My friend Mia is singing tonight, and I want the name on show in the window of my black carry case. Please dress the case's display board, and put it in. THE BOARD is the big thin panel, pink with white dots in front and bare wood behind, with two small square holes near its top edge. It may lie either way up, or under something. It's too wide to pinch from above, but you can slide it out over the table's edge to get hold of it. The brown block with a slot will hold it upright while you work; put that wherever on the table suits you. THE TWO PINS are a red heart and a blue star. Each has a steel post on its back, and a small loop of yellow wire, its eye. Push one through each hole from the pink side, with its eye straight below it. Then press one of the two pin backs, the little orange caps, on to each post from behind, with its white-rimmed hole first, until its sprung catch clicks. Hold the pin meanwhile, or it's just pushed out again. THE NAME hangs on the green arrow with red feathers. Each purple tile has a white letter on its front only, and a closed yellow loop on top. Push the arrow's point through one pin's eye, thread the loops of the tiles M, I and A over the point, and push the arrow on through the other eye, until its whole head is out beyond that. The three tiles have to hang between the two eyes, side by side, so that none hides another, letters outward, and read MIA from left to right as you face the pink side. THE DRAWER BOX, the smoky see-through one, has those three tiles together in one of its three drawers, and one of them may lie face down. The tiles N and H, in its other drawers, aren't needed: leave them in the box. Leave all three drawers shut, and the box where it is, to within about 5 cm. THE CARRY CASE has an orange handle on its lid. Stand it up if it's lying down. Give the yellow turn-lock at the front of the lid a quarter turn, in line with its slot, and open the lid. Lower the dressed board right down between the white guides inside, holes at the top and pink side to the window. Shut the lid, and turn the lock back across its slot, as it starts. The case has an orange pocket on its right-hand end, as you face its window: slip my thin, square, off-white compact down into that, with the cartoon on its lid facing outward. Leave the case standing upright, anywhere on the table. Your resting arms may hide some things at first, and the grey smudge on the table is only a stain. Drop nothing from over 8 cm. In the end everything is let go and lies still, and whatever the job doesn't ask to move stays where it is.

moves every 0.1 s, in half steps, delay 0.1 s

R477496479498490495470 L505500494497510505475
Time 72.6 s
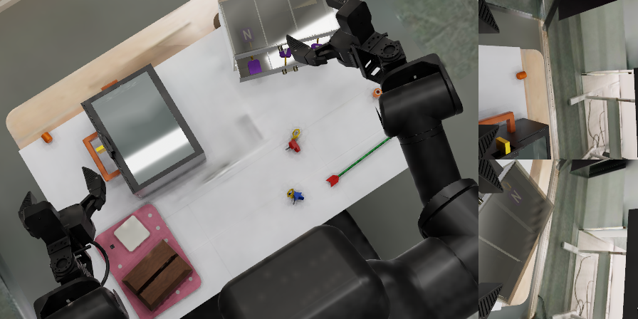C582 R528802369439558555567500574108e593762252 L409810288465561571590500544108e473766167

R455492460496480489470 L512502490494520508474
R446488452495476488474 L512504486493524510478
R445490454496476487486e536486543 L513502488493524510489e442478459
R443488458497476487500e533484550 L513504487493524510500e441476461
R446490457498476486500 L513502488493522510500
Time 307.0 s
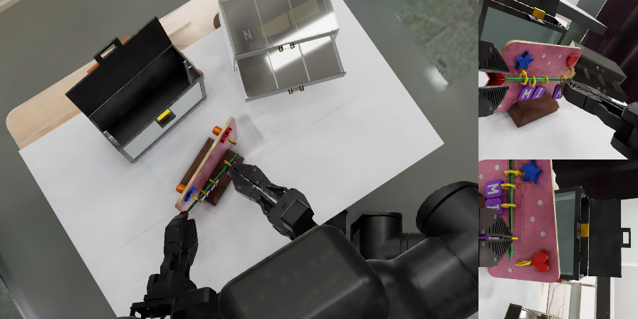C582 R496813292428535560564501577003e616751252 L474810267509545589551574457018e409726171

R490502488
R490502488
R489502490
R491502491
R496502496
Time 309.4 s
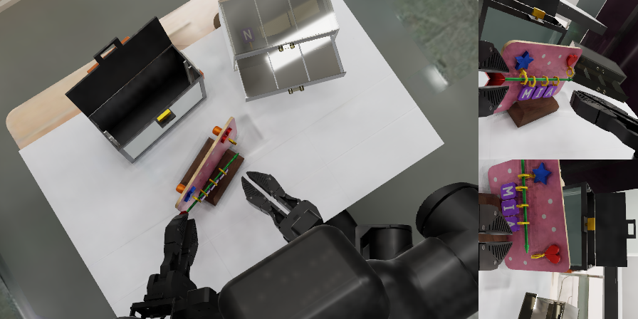C582 R504813289434540563570503572009e620748249 L474810267509545589551574457018e410726171

R539516556490520493500 L500502500501498498490
R541518557491522491500e503498490 L502502501501494498490
R537516555490520493500e501498489 L502502501500492500490
R537518555490520493500 L502502501500492500490
R540518558490520493500 L504500500500492500490
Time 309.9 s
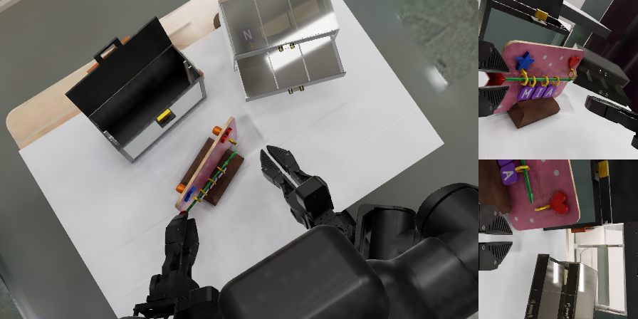C582 R514818303449551569582504558009e621748249 L474810267506545589553574459018e410728171

R536516557490520493500 L503502499500494500490
R537512559490520493500 L504500500500494500490
R535512560490520493500 L500500500500494500490
R532512557492518494500e487510498 L504500500500494500490
R518504536497512496500e490508493
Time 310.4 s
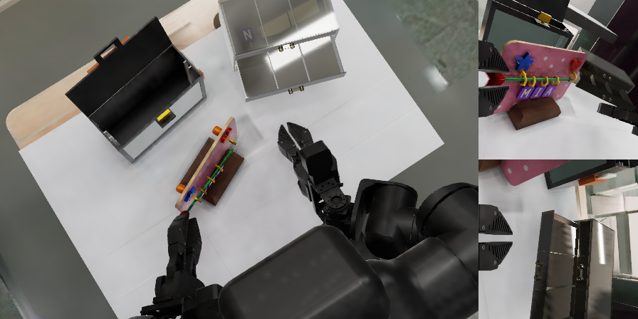C582 R524823317466561571591502542009e620748251 L474810267500545589556574463018e411730172

R517504529497510496500 L504500500
R518510527495510497500 L500500500500498500490
R518506531496510498500
R515506523497508496500
R512506520497506496500 L500500500500498500490
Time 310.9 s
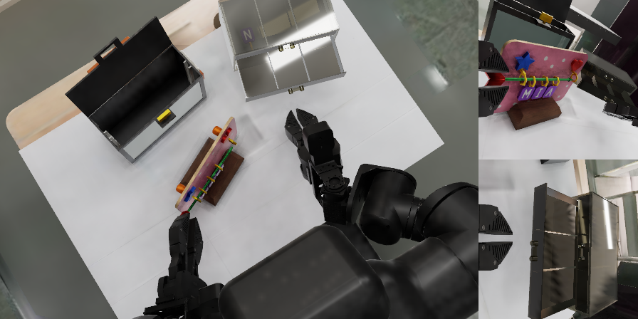C582 R528825324474565572594501533009e619750251 L474811267499545589556574463018e412731173

R509504518496506498500
R508504515498506499500
R508502515498504499500 L500500500500498500490
R509504513497504496500
R507502513
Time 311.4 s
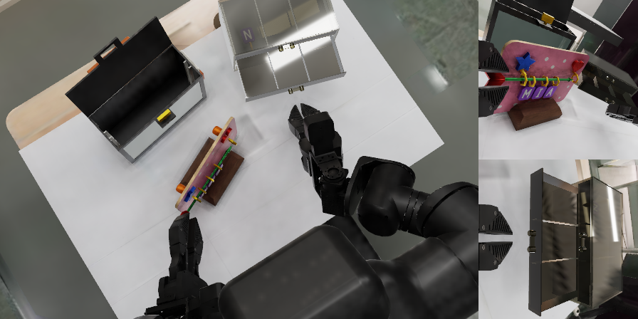C582 R531827327478567571596500529009e617751252 L474810267498545589557574464018e412732173

R501500507 L502500501500496500490
L502500501500492500490
L504500500
hold
hold
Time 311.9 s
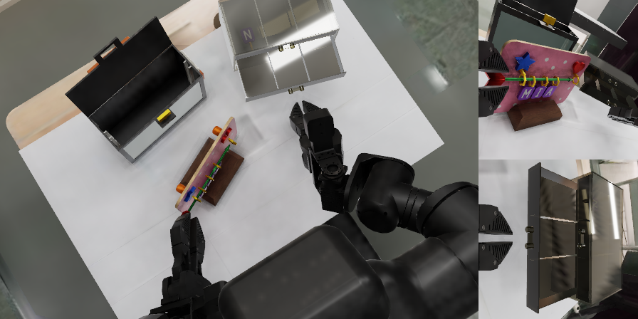C582 R531827328479567571596500528009e617751253 L475810267495545589558574466018e413734174

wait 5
R496500512 L503500504
R492500525 L505500507
R490498533 L507498508
R490498533 L505500507
R489498539 L505500507
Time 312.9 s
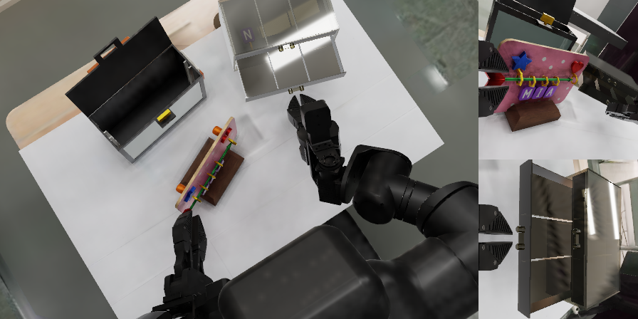C582 R530827332479568571596500528009e615752255 L476810268495545589558574466018e414735175

R486498549 L504500509
R484496557 L504500509
R483494561 L504500509
R483494561 L503500508
R483494561 L503502508
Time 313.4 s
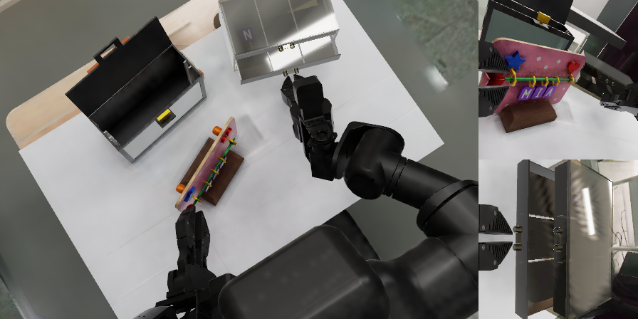C582 R526828344479568570596500529009e610755261 L477810270495545589558574466018e414736176

R487494547e475510514 L504502509
R491494536e480508508 L504502509
R495496524 L505502507
R495496522 L504502506
R500486500 L504500506
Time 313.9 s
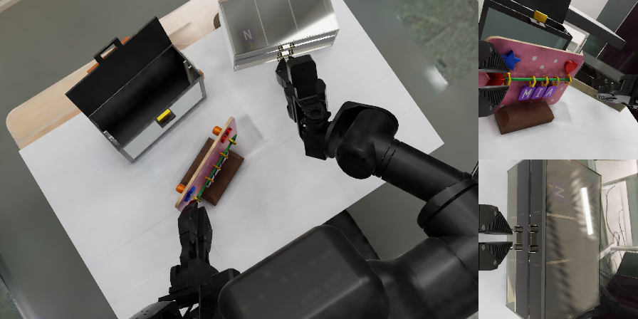C582 R524827353479568571596500528009e606756265 L478810272495545589558574467018e415737178

R505478487 L502502505
R505476480
R507486481
R506488483 L500502500
R506490488
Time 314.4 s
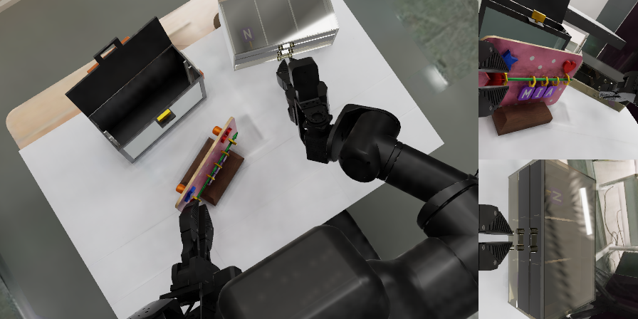C582 R524823350479567571596500528009e608755264 L479810273494545589558574467018e415738179

R506490488 L501500503
R506490488
R506490488
R505494491
R504498497
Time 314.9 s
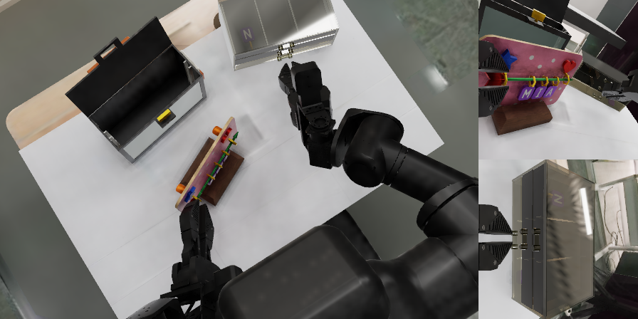C582 R525821347479567571596500528009e610754263 L479810273495545589558574466018e415738179

hold
hold
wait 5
R490486488499484497530 L500502500
R480474477499470493530 L500504500
R479464476501464489523 L502504501
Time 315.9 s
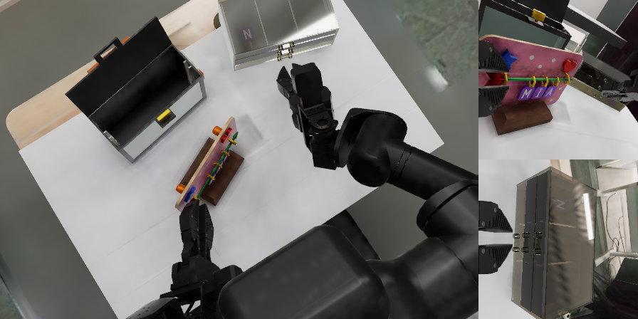C582 R524819346475568569594498535023e613752264 L479811274494545589558574466018e415738179

R476466472499464488509 L503504499
R476466472499462488500 L501502498500500500514
R474464476500462491500 L501502498500500500508
R476462477500464491500 L501502498500500500506
R476462477500464491500
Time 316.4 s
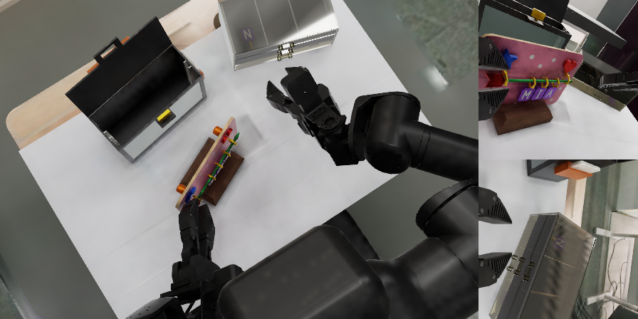C582 R519811338461572557576491564039e620743275 L479811274495545589558574466025e416738179

R475462478501462489500
R475462478501464489500e503470542
R473462477500464491500e500472540 L510492494
R475460478500464491500 L517482488
R476460481501464489500 L525478486
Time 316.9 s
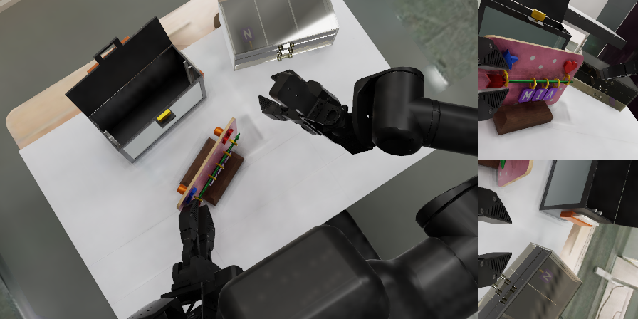C582 R513803331452578541550486586039e622735287 L480810273494545589558574467025e416739179

R473462477500462491500 L525478486
R472464479502464492500 L516480481
R476468481503464490500 L510482476
R473472477500466491500 L483492458
R475474483502470492500 L465500446
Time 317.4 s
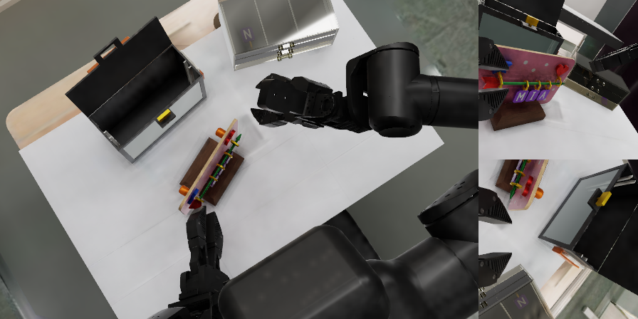C582 R508796323449583523518484597039e619728297 L483805269495544590558574467025e416738177

R479480487502478496500 L462506451
R480482486502476496500 L465504453
R481484479499472493500 L460502446
R481484484501478494500 L462506451
R479486485503478495500 L461506453
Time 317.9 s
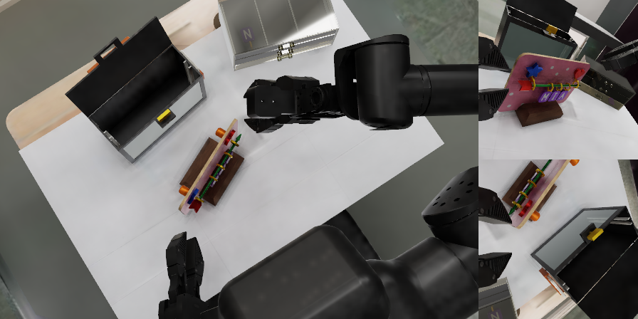C582 R504792318450586510494485599039e614725304 L473805256495544590558574467025e411726165

R475488474499472493500 L456504449
R477488479500476496500 L460508451
R475490483500476496500 L462506451
R474492476499472493500 L457504447
R476492481501478494500 L457508451
